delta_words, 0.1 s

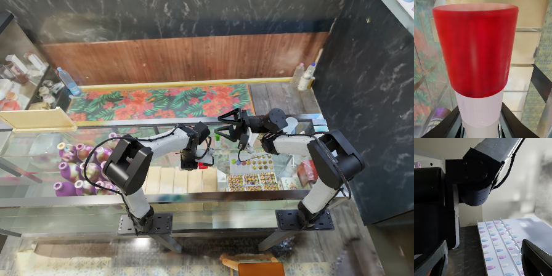R 28 635 454, -98 -15 -9, 15 -99 3, 70. L -98 872 414, -6 100 2, 4 2 -100, 31. Camera 922, -2 84 54, 100 3 0

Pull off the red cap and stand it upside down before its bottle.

R left 16 up 5 away 13 tipaway 2 tipleft 1 close 1 L right 11 up 21 away 2 tipaway 1 ccw 14 tipright 12 close 31
